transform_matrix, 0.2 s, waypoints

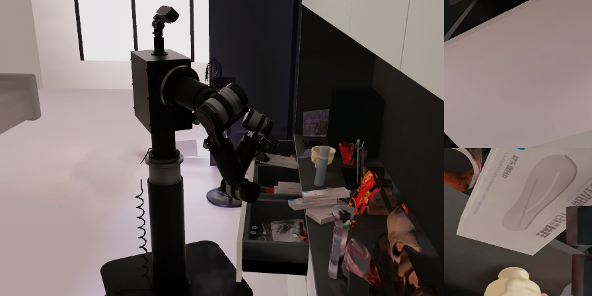R 422 -112 101, 57 -40 -72, -66 -74 -12, 48, tips -103 -53 139, -138 -145 126, -82 -127 133, -59 -146 125. L 484 415 -83, 91 29 -30, 29 -96 -4, 114, tips -112 41 144, -161 174 130, -135 196 130, -109 215 121. Base. Camera -483 -1761 821, 36 87 -34, 92 -38 0
right matrix: 0.486 -0.664 0.568 0.422 -0.545 -0.738 -0.397 -0.112 0.683 -0.117 -0.721 0.101; gripper: 0.048; thumb: -0.103 -0.053 0.139; index: -0.138 -0.145 0.126; middle: -0.082 -0.127 0.133; ring: -0.059 -0.146 0.125
left matrix: 0.297 0.289 0.910 0.484 0.052 -0.956 0.287 0.415 0.953 -0.039 -0.299 -0.083; gripper: 0.114; thumb: -0.112 0.041 0.144; index: -0.161 0.174 0.130; middle: -0.135 0.196 0.130; ring: -0.109 0.215 0.121
base: 0.000 0.000 0.000

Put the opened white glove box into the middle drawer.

right matrix: 0.461 -0.706 0.537 0.439 -0.588 -0.697 -0.411 -0.066 0.664 -0.126 -0.737 0.082; gripper: 0.046
left matrix: 0.299 0.290 0.909 0.484 0.052 -0.956 0.288 0.415 0.953 -0.039 -0.301 -0.083; ring: -0.109 0.215 0.122
